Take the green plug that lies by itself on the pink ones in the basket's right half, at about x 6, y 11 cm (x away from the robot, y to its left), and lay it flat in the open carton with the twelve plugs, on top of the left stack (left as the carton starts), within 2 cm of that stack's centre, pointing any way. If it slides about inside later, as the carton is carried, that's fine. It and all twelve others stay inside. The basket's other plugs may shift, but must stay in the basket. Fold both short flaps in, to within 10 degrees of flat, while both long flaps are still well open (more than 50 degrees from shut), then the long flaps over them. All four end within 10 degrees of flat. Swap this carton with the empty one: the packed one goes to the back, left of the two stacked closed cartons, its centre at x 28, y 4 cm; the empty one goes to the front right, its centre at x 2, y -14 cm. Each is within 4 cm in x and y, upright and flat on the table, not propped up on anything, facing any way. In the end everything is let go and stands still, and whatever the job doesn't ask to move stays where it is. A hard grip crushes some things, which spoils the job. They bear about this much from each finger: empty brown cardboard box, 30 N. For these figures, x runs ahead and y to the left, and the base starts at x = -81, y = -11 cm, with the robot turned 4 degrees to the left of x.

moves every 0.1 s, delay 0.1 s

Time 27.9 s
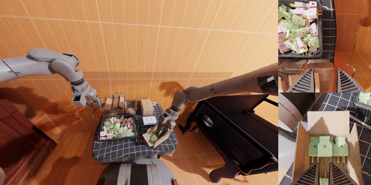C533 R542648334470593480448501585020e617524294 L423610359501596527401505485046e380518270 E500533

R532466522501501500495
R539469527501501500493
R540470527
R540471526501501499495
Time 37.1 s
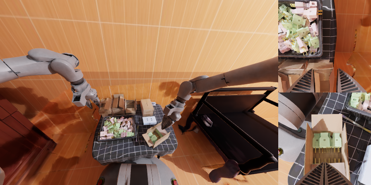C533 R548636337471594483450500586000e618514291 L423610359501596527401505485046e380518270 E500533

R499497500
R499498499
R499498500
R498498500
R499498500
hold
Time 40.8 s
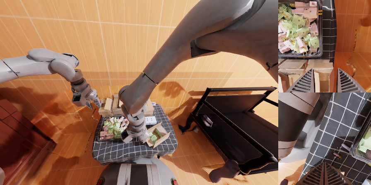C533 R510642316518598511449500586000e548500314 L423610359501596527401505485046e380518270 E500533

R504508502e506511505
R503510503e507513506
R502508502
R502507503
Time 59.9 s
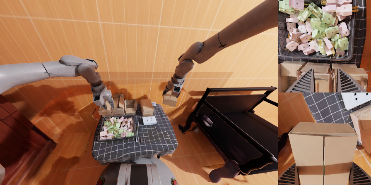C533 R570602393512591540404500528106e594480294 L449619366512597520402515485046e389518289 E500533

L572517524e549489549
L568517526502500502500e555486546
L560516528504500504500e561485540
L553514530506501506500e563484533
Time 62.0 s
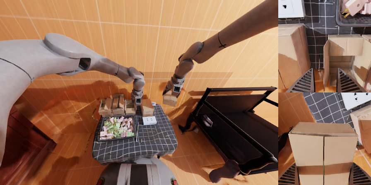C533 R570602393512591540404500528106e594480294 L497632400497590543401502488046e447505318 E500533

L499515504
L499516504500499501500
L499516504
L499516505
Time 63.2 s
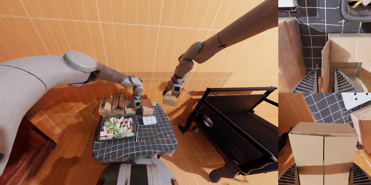C533 R570602393512591540404500528105e594480294 L495647406496590543401502487031e453517320 E500533

L498516504499501500491
L497516504499500500494
L498516504500500500494
L498516504
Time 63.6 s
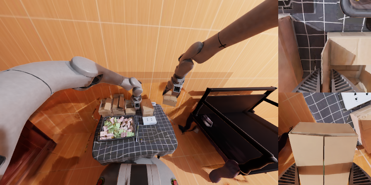C533 R570602393512591540404500528105e594480294 L494652409496590543401502487019e455522320 E500533

L498515504
L499514504
L500510501
L500506499
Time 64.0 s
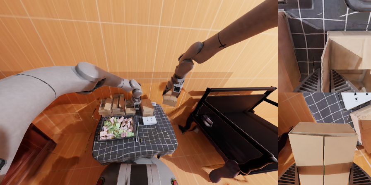C533 R570602393512591540404500528105e594480294 L494657411497590543401502487017e457525320 E500533

L499502499500500501489
L499501499500500501489
hold
hold
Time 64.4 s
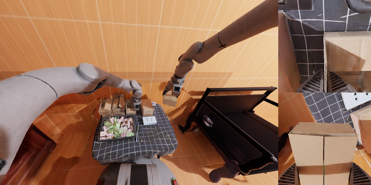C533 R570602393512591540404500528105e594480294 L494657410496590543401502487005e458526320 E500533

hold
hold
L503483498
L508465496
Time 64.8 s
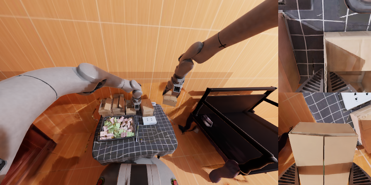C533 R570602393512591540404500528105e594480294 L494656410496590543401501487005e457524320 E500533

L510447496
L507440494
L508444482
L509451471
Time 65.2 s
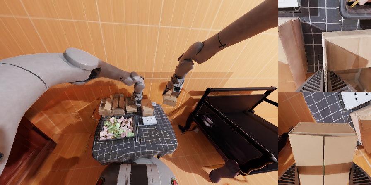C533 R570602393512591540404500528105e594480294 L497639405495591542401500488005e453512319 E500533

L511458463501505499500
L512460462501510499500
L512466466501514499500
L512470472501517499500
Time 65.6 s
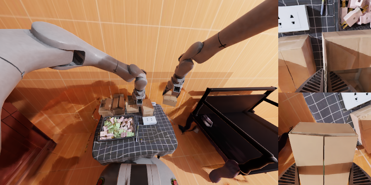C533 R570602393512591540404500528105e594480294 L501625389500591542400501497005e444498315 E500533

L512474473500519499500
L510476473500519499500
L510477473501519499500
L510477473501519500500
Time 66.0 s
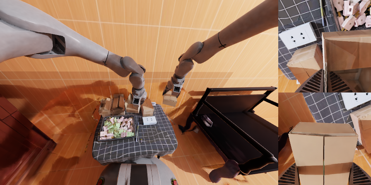C533 R570602393512591540404500528105e594480294 L506616378511590541403502523005e436489310 E500533

L510477473500519500500
L511476473500519500500
L511476472500519500500
L511477472500519499500
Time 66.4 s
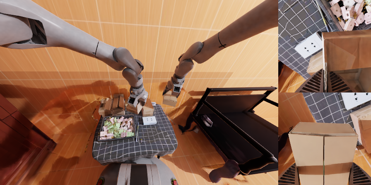C533 R570602393512591540404500528105e594480294 L510608367522591537413501548005e430483304 E500533

L510479474500518499500
L508481476500516500500
L505488486500509500500
L501494496
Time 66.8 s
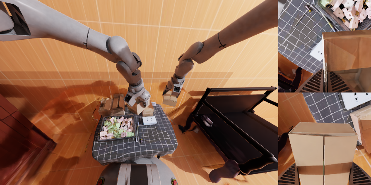C533 R570602393512591540404500528105e594480294 L514602357530591530426502567005e425480300 E500533

L501497500
L501497500
L501497500
L501497500
L501498500
hold
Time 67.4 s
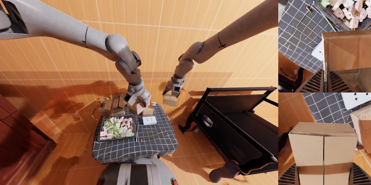C533 R570602393512591540404500528105e594480294 L514601356530590530427502568005e425479300 E500533

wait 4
L502502499e500501501
L506508496500504501500e502506506
L511519491500509501500e503514512
L515530484498513502500e505522519
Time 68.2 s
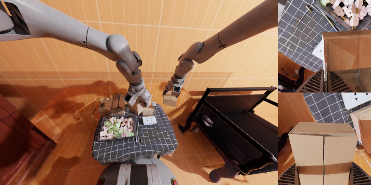C533 R570602393512591540404500528105e594480294 L517603356532590530431500572005e426482302 E500533

L519538479498515502500e507530523
L522544475497517502500e508537526
L524549470497519502500e509544527
L525552468497519501500e510550526
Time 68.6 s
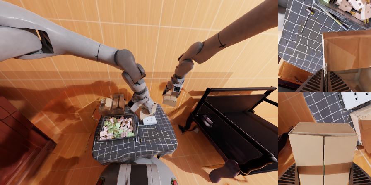C533 R570602393512591540404500528105e594480294 L526616349536591521450499587005e428495310 E500533

L526553465496519501500e510555524
L526552465497518500500e511558520
L524551464497516500500e510561516
L523548465497513500500e510561511
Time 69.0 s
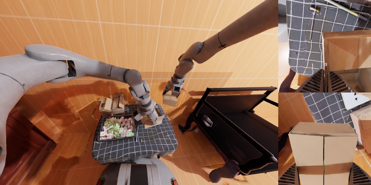C533 R570602393512591540404500528105e594480294 L537633339540591512474499597005e432515318 E500533

L521546468497511499500e510560507
L519542471497509499500e508557502
L516537475497507499500e507552499
L513532477498505500500e507546497
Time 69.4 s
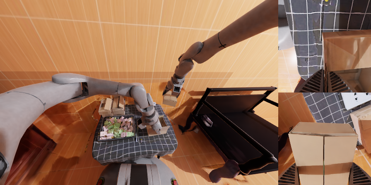C533 R570602393512591540404500528105e594480294 L545648331543590506487500599005e435535320 E500533

L510527480498503500500e506538495
L507520484e504529495
L504513489e502518497
L502507493e501508498
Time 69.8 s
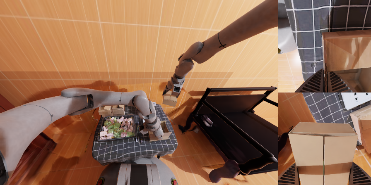C533 R570602393512591540404500528105e594480294 L547654327543590504489501599005e436546318 E500533

L501503496
L501501498
L501501498
L501501498
L501501498
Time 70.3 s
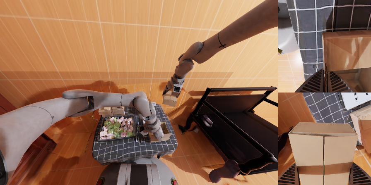C533 R570602393512591540404500528105e594480294 L548655326543590503490501599005e436548318 E500533

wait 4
L500501500
L500502500
L500502500
L500503500e502488503
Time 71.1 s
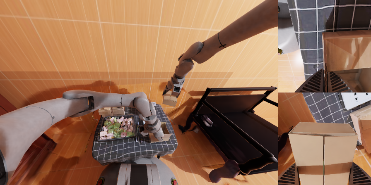C533 R570602393512591540404500528105e594480294 L548656326543590503489501599005e437547318 E500533

L500504500e503486504
L503497505
L503498503
L501502500
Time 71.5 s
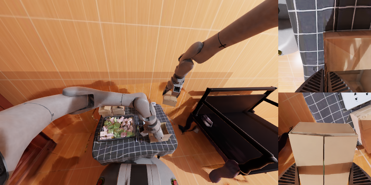C533 R570602393512591540404500528105e594480294 L547657326542590503490501599005e438545319 E500533

L501502500
L501502500e502493502
L501502500e502492502
L503499502
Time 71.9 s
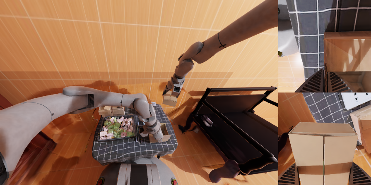C533 R570602393512591540404500528105e594480294 L547658326542591503490502599005e438544319 E500533

L502500501
L502502500
hold
L501502500
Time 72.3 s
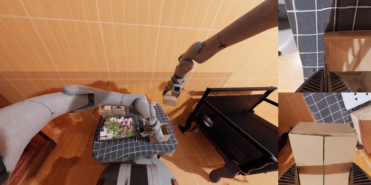C533 R570602393512591540404500528105e594480294 L548658326542590503489501599005e438544319 E500533

L501502500
L501502500
L500500500
hold
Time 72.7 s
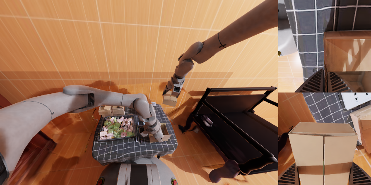C533 R570602393512591540404500528105e594480294 L548659326543590503490501599005e438544319 E500533

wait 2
L500500500500500500527
L500500500500500500527
L500500500500500500516
hold
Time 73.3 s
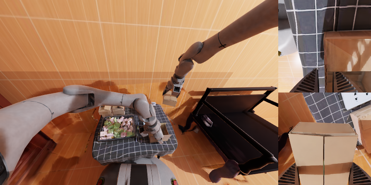C533 R570602393512591540404500528105e594480294 L548659326543590503490501599031e438543319 E500533

hold
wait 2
L493483499
L485466498
L477455501
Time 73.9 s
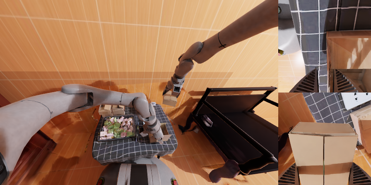C533 R570602393512591540404500528105e594480294 L546652325543590502490502599031e435540319 E500533

L474454502
L468456503e470460494
L463459503e466457489
L459462505
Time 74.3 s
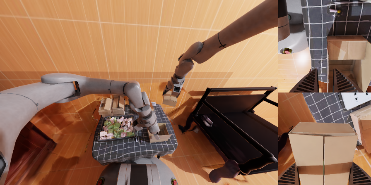C533 R570602393512591540404500528105e594480294 L536637323542591502490503599031e425530317 E500533

L456466504
L451470502
L450471503e457470468
L450471504e459470463
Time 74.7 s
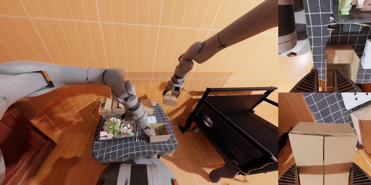C533 R570602393512591540404500528105e594480294 L517624322542591501490503599031e407517307 E500533

L453467506
L456470505
L456474503
L473485503
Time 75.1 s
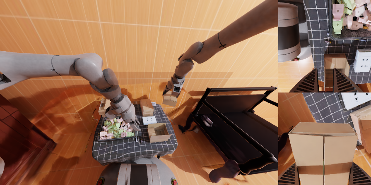C533 R570602393512591540404500528105e594480294 L500612323543590502491502600031e394510294 E500533

L489495504e494493490
L497499502e500494498
L499497503
L500499501
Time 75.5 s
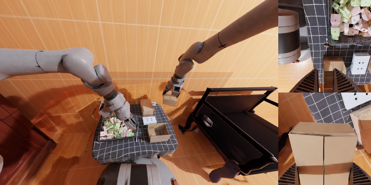C533 R570602393512591540404500528105e594480294 L497611324542590503490502599031e391508289 E500533

hold
hold
R492501505500498499490e495503505
R469504517501493497490e484510518
R435510527501486495490e469523534
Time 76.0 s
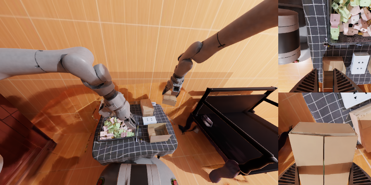C533 R567601395512590541403500526105e592482297 L497611324542590503490502599031e391508289 E500533

R404520527500480494490e457537543
R382530518498478496490e449548545
R374537503497480500490e446556540
R381537490496483502490e450556530
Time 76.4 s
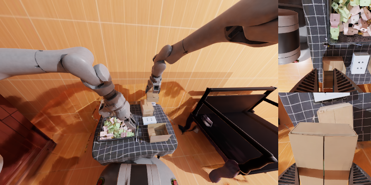C533 R526605406504589546400504500105e576495311 L497611324542590503490501599031e391508289 E500533

R404532483496488503490e459548520
R440524484497493502490e473532510
R476515490498497501490e489515504
R495507496
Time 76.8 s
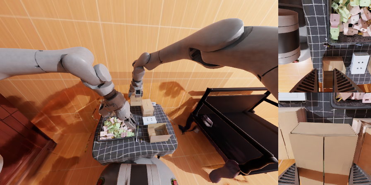C533 R493615402494590542401500486105e562510318 L497611324543590503490501599031e391508289 E500533

R499502499
R499502499
R499502498
R499502497
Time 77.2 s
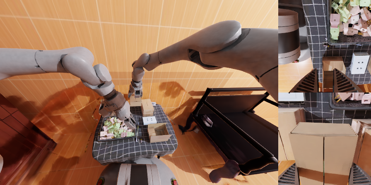C533 R493615402494590542401500486105e562511318 L497611324543590503490501599031e391508289 E500533

R499502498
hold
hold
hold
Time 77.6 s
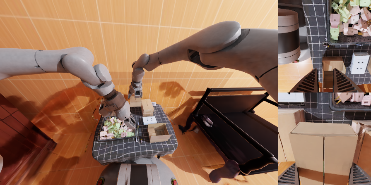C533 R493616401494591542401500485105e561512319 L497611324543590503490501599031e391508289 E500533

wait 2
R498509503e497509502
R495532509e492530505
R492560511e486553506
R492580506e484567503
R494580498e485565499
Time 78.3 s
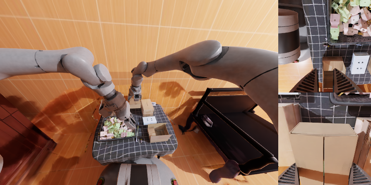C533 R491629407494590543401501485105e558524320 L497611324543590503490501599031e391508289 E500533

R497559494e490546496
R498529495e495522497
R498508498
R498500501
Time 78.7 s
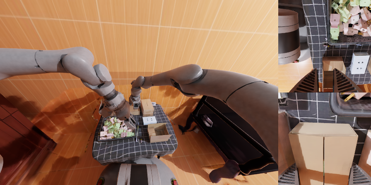C533 R491648405494591542401500485105e555540319 L497611324543590503490501599031e391508289 E500533

R498499501
R499499501
hold
hold
hold
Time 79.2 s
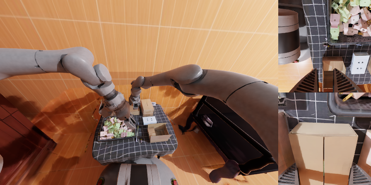C533 R490648405494591542401500485105e555540319 L497611324543590503490501599031e391508289 E500533

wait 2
R500501501
R500502501
R500502500
R500503499
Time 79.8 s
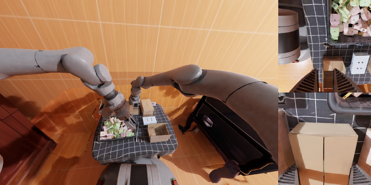C533 R490648406494590542401500485105e555540319 L497611324543590503490501599031e391508289 E500533

R500504499
R500504499
R500504499
R501504499
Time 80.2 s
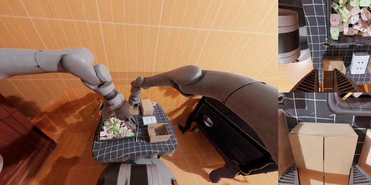C533 R490649406494590542401500485105e554541319 L497611324543590503490501599031e391508289 E500533

R501504499
R501504500
R501504500
R501504500
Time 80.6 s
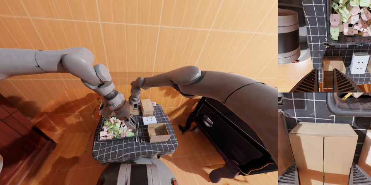C533 R490649405494591542401500485105e554541319 L497611324543590503490501599031e391508289 E500533

R502504499
R502505499
R502505500
R502505500
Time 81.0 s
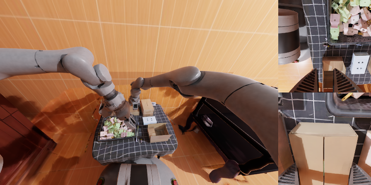C533 R490650405494590542401500485105e554542319 L497611324543590503490501599031e391508289 E500533

R502505499
R502505499
R500500500
hold
hold
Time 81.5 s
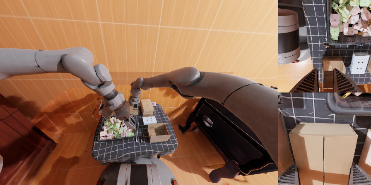C533 R489650406494590543401500485105e554542319 L497611324543590503490501599031e391508289 E500533

R501502498
R501502498500500500515
R501501499500500500515
R502500501500500500514
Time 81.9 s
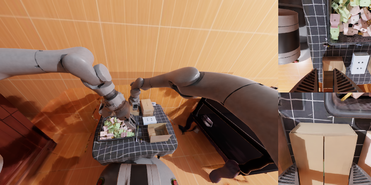C533 R489651405493590542401500485115e554542319 L497611324543590503490501599031e391508289 E500533

R502500502
hold
hold
hold
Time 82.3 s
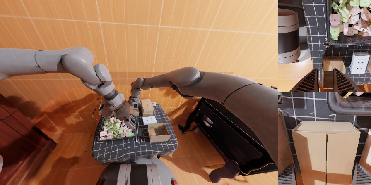C533 R490650406494590542401500485118e554541319 L497611324543590503490501599031e391508289 E500533

R500482495
R501463492
R502446493
R503443490
R503444485
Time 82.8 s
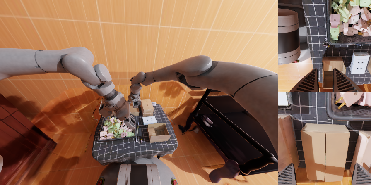C533 R490638400494591541401501484118e560531320 L497611324543590503490501599031e391508289 E500533

R504445482
R504448482
R503450483
R501469492
